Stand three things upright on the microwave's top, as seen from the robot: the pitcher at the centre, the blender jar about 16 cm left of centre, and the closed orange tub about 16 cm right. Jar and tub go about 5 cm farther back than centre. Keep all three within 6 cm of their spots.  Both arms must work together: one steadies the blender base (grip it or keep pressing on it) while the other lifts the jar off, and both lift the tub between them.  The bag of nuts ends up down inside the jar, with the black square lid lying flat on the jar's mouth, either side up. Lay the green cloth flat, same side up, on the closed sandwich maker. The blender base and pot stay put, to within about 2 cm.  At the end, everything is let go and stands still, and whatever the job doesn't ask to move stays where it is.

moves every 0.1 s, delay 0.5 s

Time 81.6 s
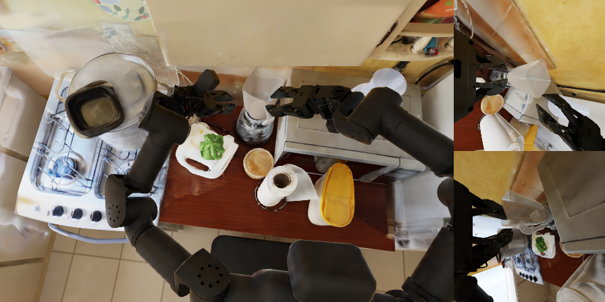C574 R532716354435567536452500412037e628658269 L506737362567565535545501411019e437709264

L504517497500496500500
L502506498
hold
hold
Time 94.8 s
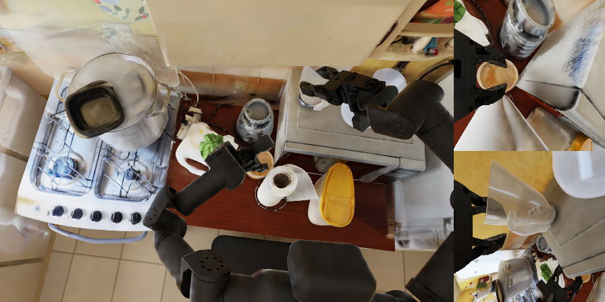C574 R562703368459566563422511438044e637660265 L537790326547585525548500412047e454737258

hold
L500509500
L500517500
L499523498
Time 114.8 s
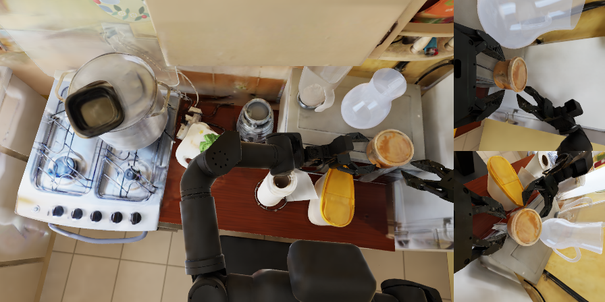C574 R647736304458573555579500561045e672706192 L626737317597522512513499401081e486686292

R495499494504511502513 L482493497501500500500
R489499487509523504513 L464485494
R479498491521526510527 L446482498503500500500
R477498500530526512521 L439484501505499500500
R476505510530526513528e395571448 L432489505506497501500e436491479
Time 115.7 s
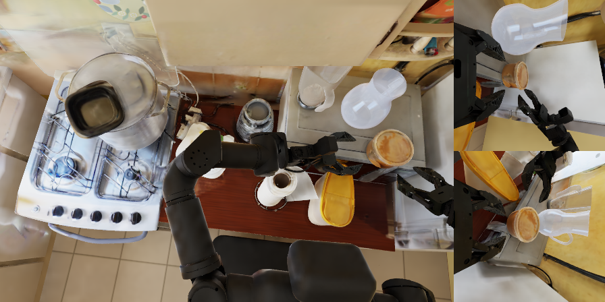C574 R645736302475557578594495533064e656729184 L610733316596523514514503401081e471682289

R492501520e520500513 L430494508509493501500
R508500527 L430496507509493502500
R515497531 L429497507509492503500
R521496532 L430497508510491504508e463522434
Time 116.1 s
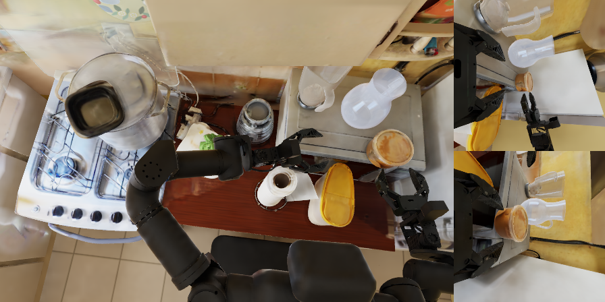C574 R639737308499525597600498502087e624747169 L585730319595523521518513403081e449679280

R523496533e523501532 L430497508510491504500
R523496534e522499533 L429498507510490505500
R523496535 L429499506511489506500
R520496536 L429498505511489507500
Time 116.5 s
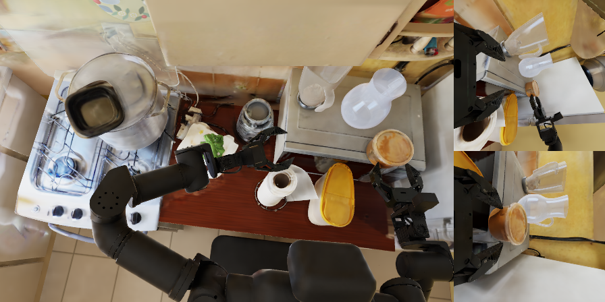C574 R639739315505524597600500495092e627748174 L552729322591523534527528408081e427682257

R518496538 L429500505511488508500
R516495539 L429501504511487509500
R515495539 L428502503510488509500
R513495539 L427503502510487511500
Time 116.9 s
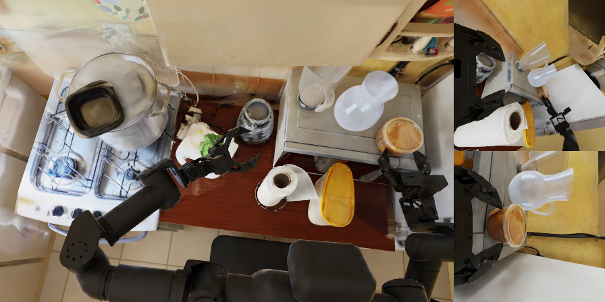C574 R648739328505524597600500495092e635749187 L523730325584525548535544417080e416691230

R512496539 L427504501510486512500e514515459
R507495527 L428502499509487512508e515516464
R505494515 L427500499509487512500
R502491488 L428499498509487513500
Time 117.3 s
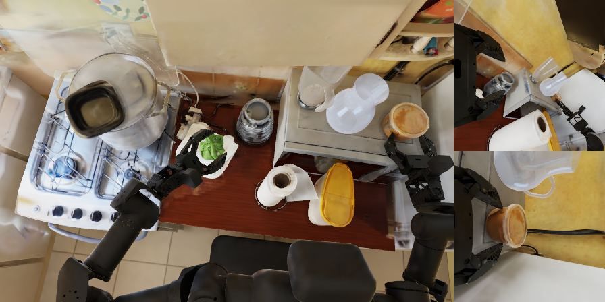C574 R656739342505524597600500495093e641748201 L494731327572526565540561432080e416700206

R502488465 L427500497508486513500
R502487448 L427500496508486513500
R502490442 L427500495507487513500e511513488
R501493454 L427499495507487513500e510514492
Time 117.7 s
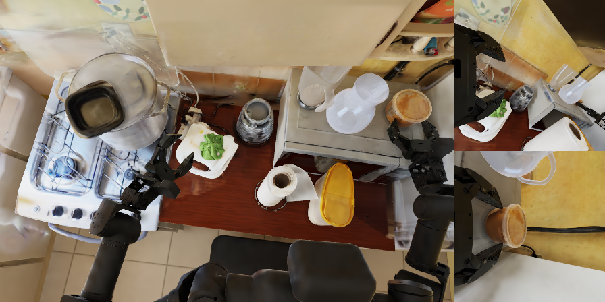C574 R660739354505523597600500495093e643746210 L465733327553527580539576448080e421705191

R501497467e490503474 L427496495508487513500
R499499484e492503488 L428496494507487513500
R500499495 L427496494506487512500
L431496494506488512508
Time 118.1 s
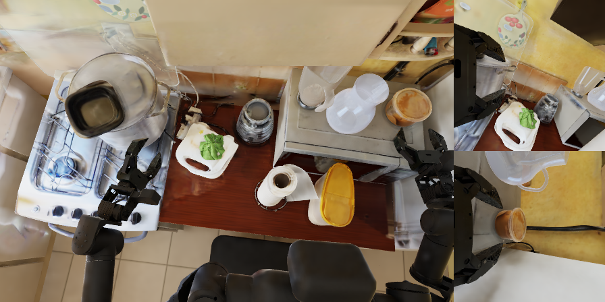C574 R660733340504522597600500496093e643746202 L435734326532526591531588464079e425708183

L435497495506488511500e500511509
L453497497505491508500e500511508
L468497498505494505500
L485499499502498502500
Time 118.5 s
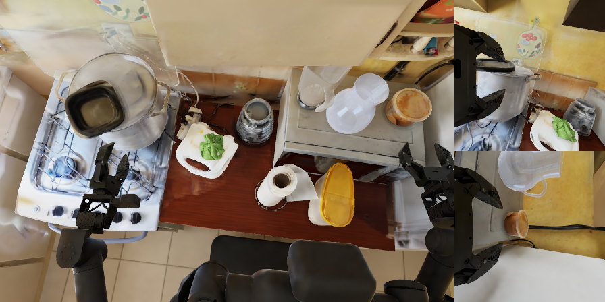C574 R661732329505523597600500495093e641747192 L406734323510521597518596478079e427712181

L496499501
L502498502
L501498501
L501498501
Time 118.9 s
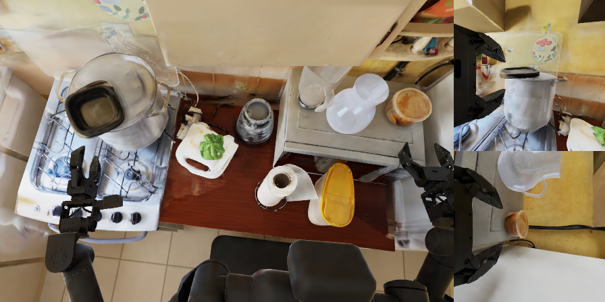C574 R661732329505523597600500495093e641747192 L383733321493513599507599487077e427714183

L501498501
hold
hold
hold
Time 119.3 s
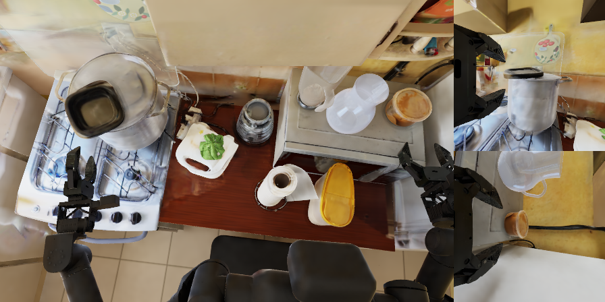C574 R661732329504523597600500495093e640747191 L380733321492512599506599488077e427714184

R494492487505498503500
R487484475510495506500
R477489475514490516500
R468493481516484525500
R461497486494491519500
R455494489472499508500
R438484503476504491500e528497566
R429490516483509479500e515499573
R419508524486516471500e491504573
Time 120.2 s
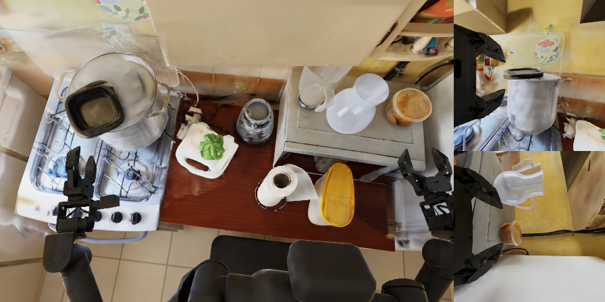C574 R651724322489505599598515510093e634749185 L380733321492512599506599488077e427714184

R413516530489523465500e467508581
R408520532493527470500e445511576
R405520532496529476500e427511568
R413515525503520489500e446508540
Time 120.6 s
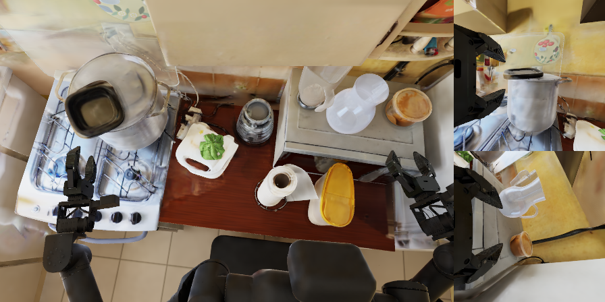C574 R637726321489526596596529503093e634751196 L380733321492512599506599488077e427714184

R427510520508510500500e470505514
R460509517505499503500
R499506518
R514501517
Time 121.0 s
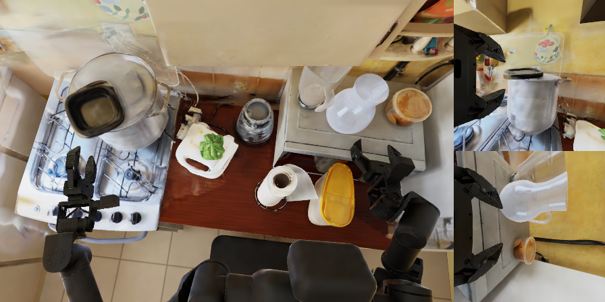C574 R621734331524537590597500474093e628753214 L380733321492512599506599488077e427714184

R517499515
R519500513
R520500511e519493507
R522500510e521492506
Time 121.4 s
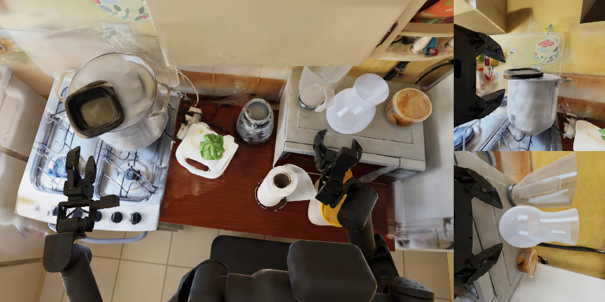C574 R600737339536531588593500462093e616755223 L380733321492512599506599488077e427714184

R523499511
R520499510
R519499509
R508495490
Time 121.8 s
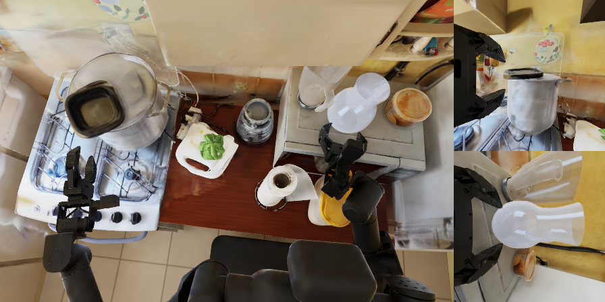C574 R605737345536531588593500463093e620753226 L380733321492512599506599488077e427714184

R498490470
R489489457
R488489453
R490492463
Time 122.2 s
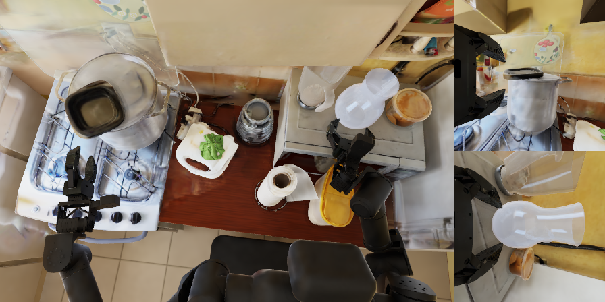C574 R612737348536530588593500462093e625751227 L380733321492512599506599488077e427714184

R492495475
R496499488
R499500496
hold
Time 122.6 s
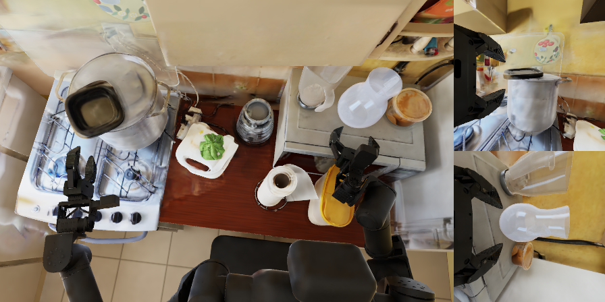C574 R611733337537530588592499461093e626753222 L380733321492512599506599488077e427714184

Re495502500
Re495502500
hold
hold
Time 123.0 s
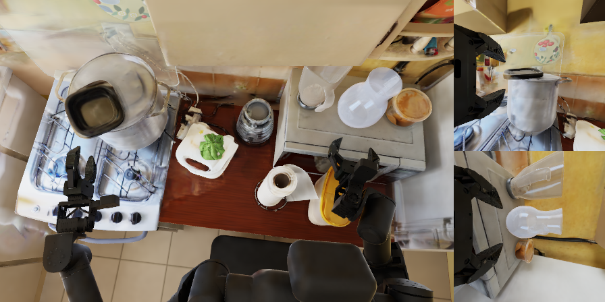C574 R609731328537530588592500462093e624754217 L380733321492512599506599488077e427714184

hold
L501506503509499501500
L502512506518498502500
L502518511515498500500
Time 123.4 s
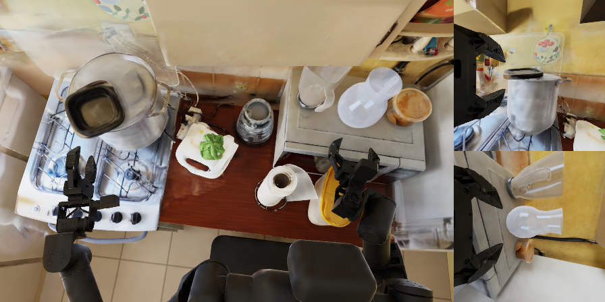C574 R609731328537530588592500462093e623755217 L380733321492512599506599488077e427715185

L500512519511499499500
L499502524506500500500
L497500525
L497496522
L497497519
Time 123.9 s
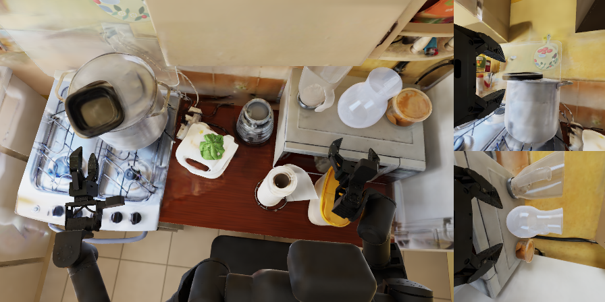C574 R609731328537530588592500462093e623755217 L381735323490496599504600504077e428719187

L498500510500499499490
L499501503
L499503500500500500460
L499502500500500500460
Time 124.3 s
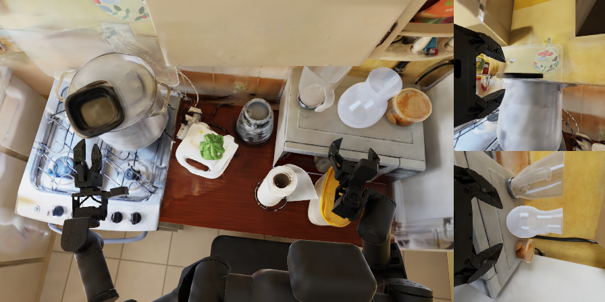C574 R609731328537530588592500462093e623755217 L381735332490489599504599512077e427723196

L499502499500500500460
L500502499500500500460
L500502499500500500468
L500501499500500500481
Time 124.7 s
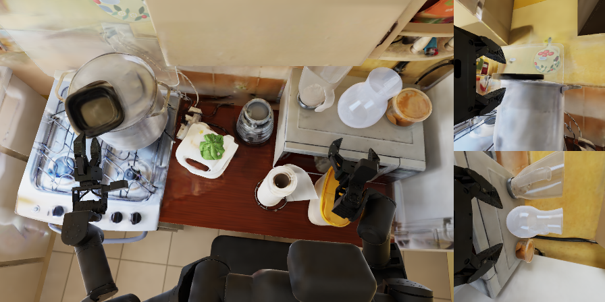C574 R609731328537530588592500462093e623755217 L380734336490489599505599512071e426723199

L499501500500500500482
L499501500500500500482
L500501500499500500482
hold
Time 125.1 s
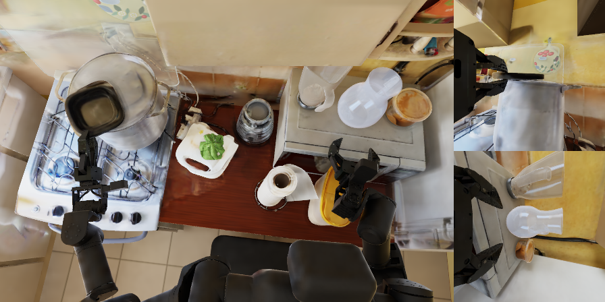C574 R609731328537530588592500462093e623755217 L380735336490488599504599512020e426723199

hold
hold
hold
hold
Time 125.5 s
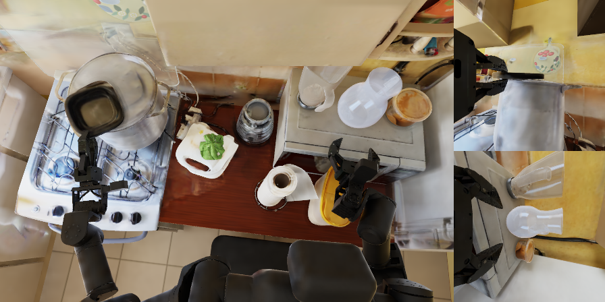C574 R609731328537530588592500462093e623755217 L380735336490488599505599512019e426723199

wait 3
L503485500
L505469500500501500490
L526453500502508501490
L545448501502514502490
L559454507501516502490
L563460512501516502490
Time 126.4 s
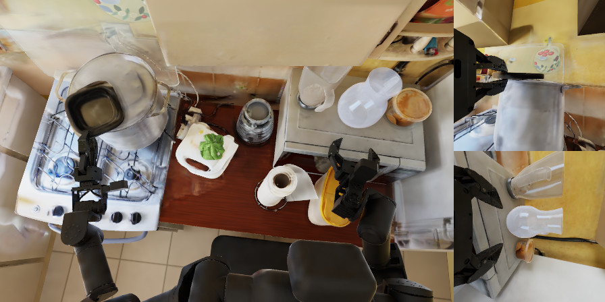C574 R609731328537530588592500462093e623755217 L380734336490490599505599511019e426722199

L568465515501516501490
L567468516501514501490
L569470516501514501490
L570471516501514501490
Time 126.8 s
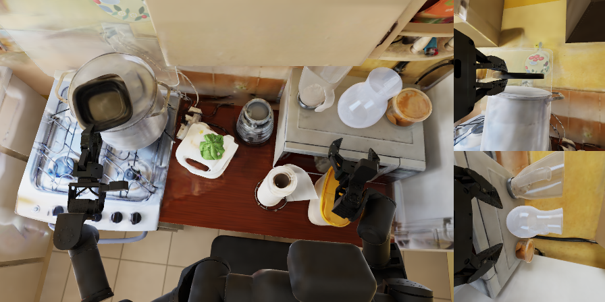C574 R609731328537530588592500462093e623755217 L393720336503491600505599509019e425719196

L571472515501514501490
L571473514501514501490e493494523
L571474513500514501490e493493526
L571472512501513501490
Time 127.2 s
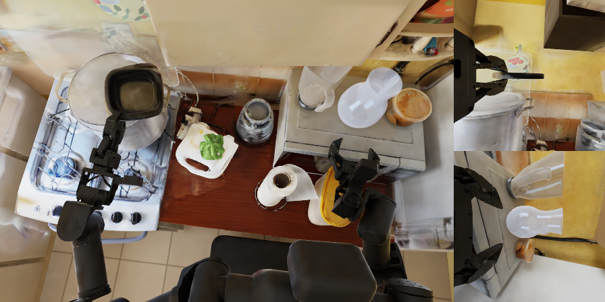C574 R609731328537530588592500462093e623755217 L420708342524492597505600507019e422716198

L572473511501513501490
L573475510501513501490
L573476510501512501490
L573477509501512501490
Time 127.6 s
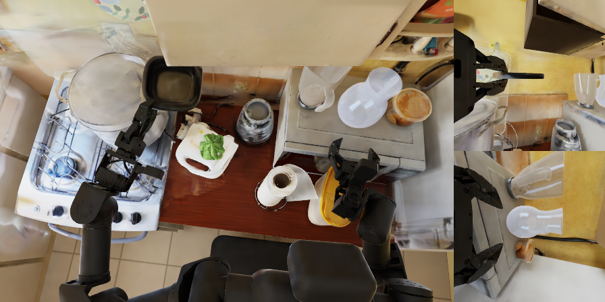C574 R609731328537530588592500462093e623755217 L448700348542494590505600504019e419712206

L574479508500511502490
L573480508500510502490
L574481507501509501490
L573484509500508502490
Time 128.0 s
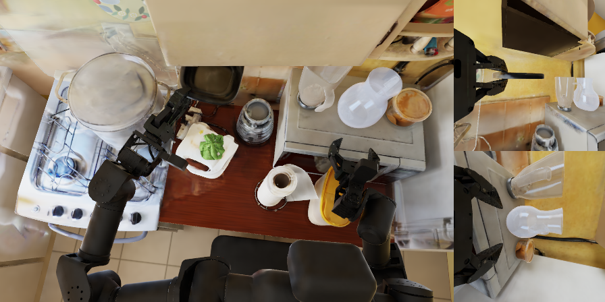C574 R609731328537530588592500462093e623755217 L476691353557496582504600503019e416703219

L575490508500508502490
L574490508500507502490
L570495508500506502490
L568496507501505501490
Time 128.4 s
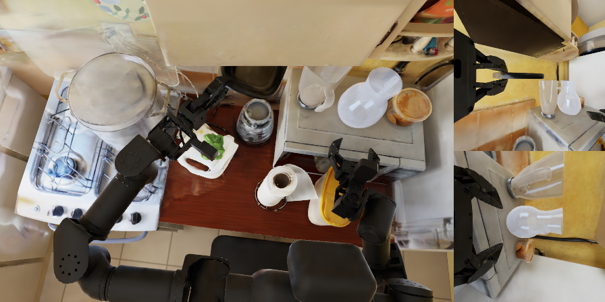C574 R609731328537530588592500462093e623755217 L502684356567497574503600502019e415688233

L551499505500504501490
L536499502500503500490
L516496503
L506496501
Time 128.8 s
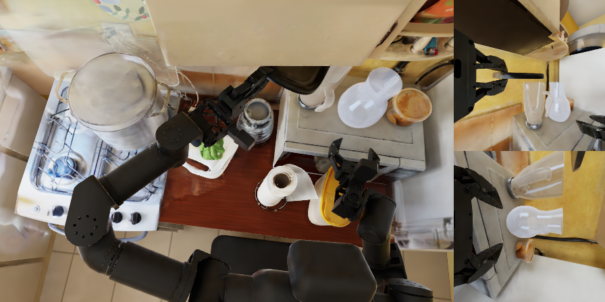C574 R609731328537530588592500462093e623755217 L531680360574499567501600500019e426667253

L500494502
L500494501
L500494500
L500494500
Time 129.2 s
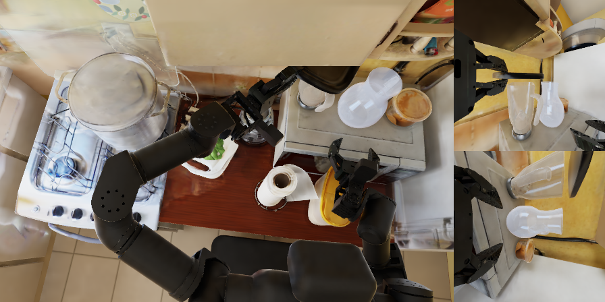C574 R609731328537530588592500462093e623755217 L553681362578501562499600499019e438659266

L500496500
L500497500
L500498500
hold
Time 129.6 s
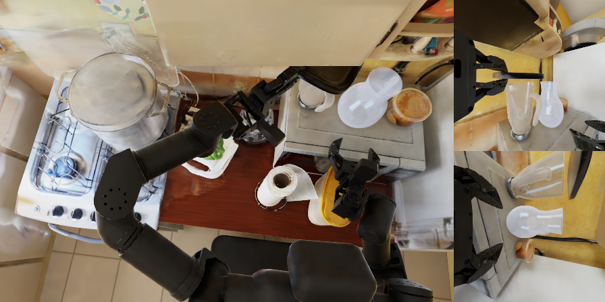C574 R609731328537530588592500462093e623755217 L554681362578501562499600499019e439658267

hold
hold
hold
L505507505
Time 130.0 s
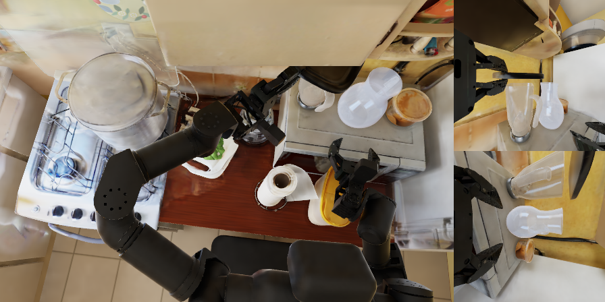C574 R609731328537530588592500462093e623755217 L554680362578500562500600500019e439658267

L511513510
L510519509
L505518505
L501515502
L500514501
L500510501500500501525
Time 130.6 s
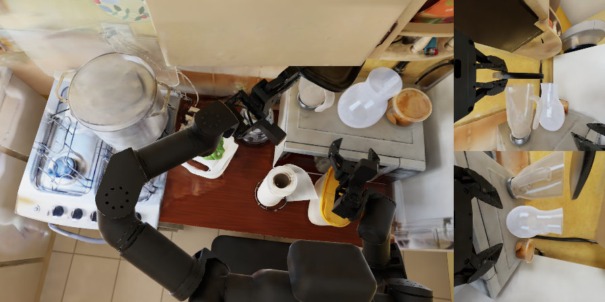C574 R609731328537530588592500462093e623755217 L554679363578499562500600501019e440658267

L500506501500500501525
L500503501500500501522
L500503500499500500510
L500503500
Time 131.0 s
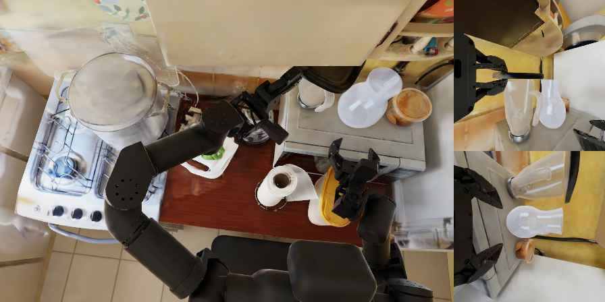C574 R609731328537530588592500462093e623755217 L557686365578499562501600501019e443660271

L500503500
hold
hold
hold
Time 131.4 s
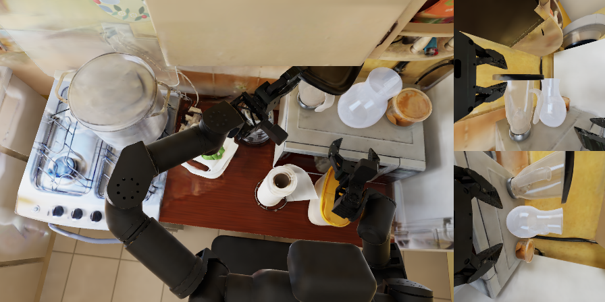C574 R609731328537530588592500462093e623755217 L557687365578499562500600501041e443660271

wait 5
L488500490
L476500481
L464498473
L461497468
L457497466
L456496465
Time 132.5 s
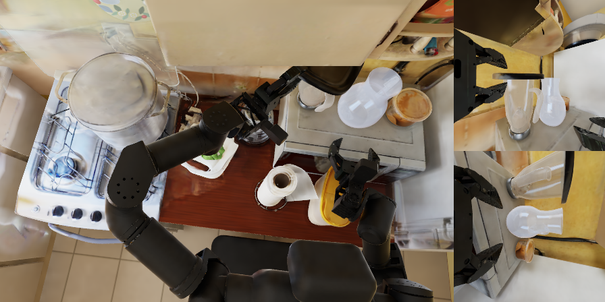C574 R609731328537530588592500462093e623755217 L556688364578500562500600500043e442661270

L466495473
L476494481
L489496490
L496496497
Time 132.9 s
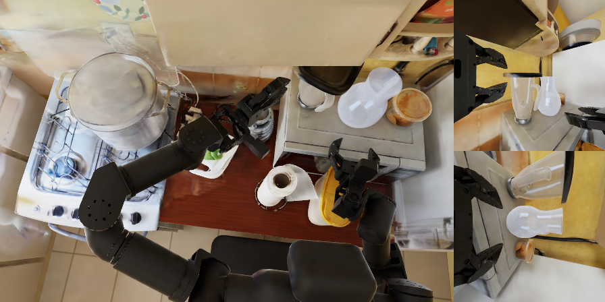C574 R609731328537530588592500462093e623755217 L544688356578501562499600500043e431664260

L501498498
L501498499
hold
hold
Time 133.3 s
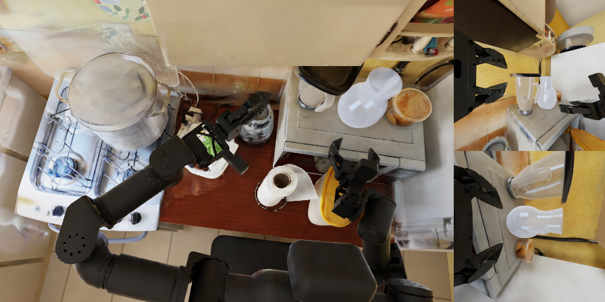C574 R609731328537530588592500462093e623755217 L530688344578501562500600499043e419677243

hold
hold
hold
hold
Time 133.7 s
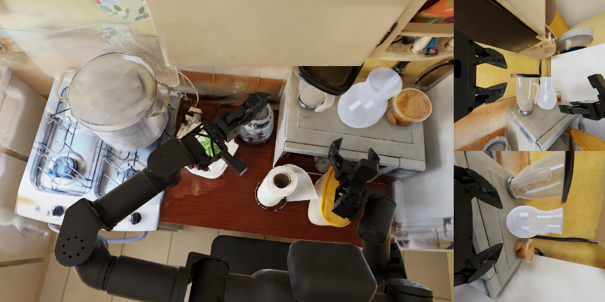C574 R609731328537530588592500462093e623755217 L529688344578500562500600500043e418679242

hold
hold
hold
hold
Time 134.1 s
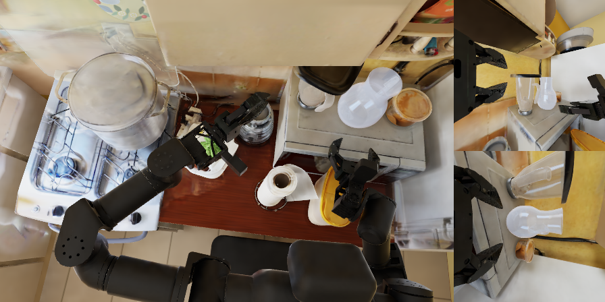C574 R609731328537530588592500462093e623755217 L529688344578500562500600500043e418679242

hold
hold
hold
hold
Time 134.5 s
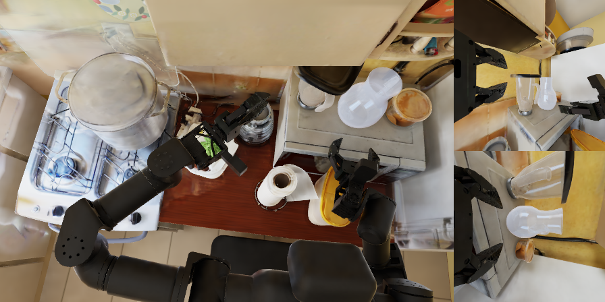C574 R609731328537530588592500462093e623755217 L529688344578500562500600500043e418679242

done
